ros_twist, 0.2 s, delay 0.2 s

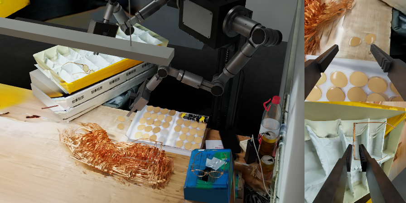R 505 -332 313, 43 3 -90, 90 6 43, 12. L 507 -9 118, 39 -38 -84, -70 -71 -1, 59. Camera 1309 1298 1375, -46 -64 -62, -81 59 0

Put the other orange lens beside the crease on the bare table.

finished: true
